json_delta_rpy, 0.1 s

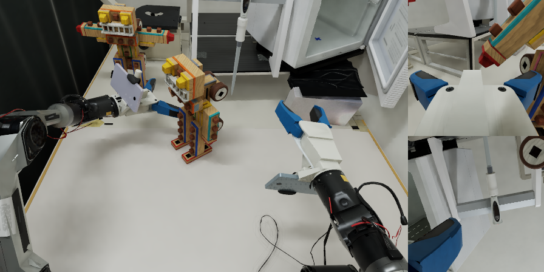R 331 -264 270, 99 6 -10, -4 98 19, 75. L 565 41 107, 55 -83 -13, -83 -55 -1, 0. Camera -136 -16 705, 66 -5 -75, -3 -100 5

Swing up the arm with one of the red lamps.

{"right": {"grip": 0.53}, "left": {"position": {"x": 4.6, "y": 3.0, "z": 10.4}, "rotation": {"roll": -0.8, "pitch": -0.6, "yaw": 1.8}}}
